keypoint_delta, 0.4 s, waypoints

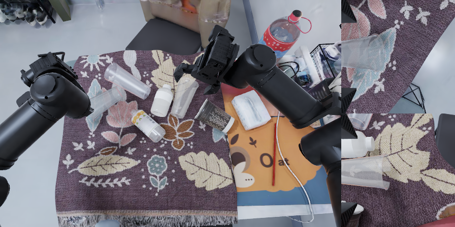R 75 660 341, -25 96 9, 91 27 -31, 108. L -318 663 283, 8 99 9, -60 -2 80, 108. Camera 761, 0 94 33, 100 0 0

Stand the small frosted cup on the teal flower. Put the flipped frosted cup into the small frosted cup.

R489567522501501497502500500 L502570499502503495503497496
